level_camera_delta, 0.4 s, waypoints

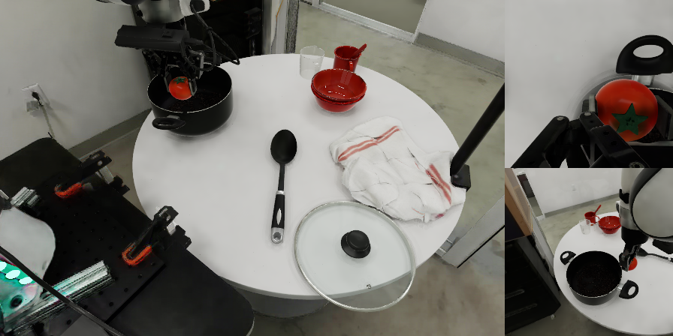R -176 432 628, 1 100 2, -97 0 25, 55. Camera 628, -1 76 65, 100 2 0

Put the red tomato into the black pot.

R481581596498485501460
